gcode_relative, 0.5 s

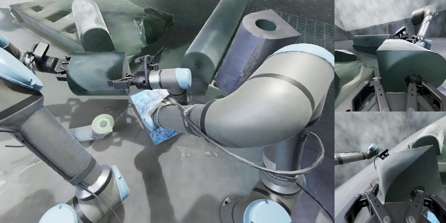R 511 209 240, 21 95 -25, 79 -32 -53, 88. L 596 370 209, -1 -97 -25, -100 1 -1, 62. Camera 72 2 745, 49 -3 -87, -2 -100 2

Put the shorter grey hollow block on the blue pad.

T1 G91 G1 X-2.8 Y-5.2 Z-1.2 A-0.2 B-0.2 C-0.7 S87.3
T2 G91 G1 X0.1 Y-7.2 Z-1.0 A-0.1 B-0.5 C-0.9 S21.7
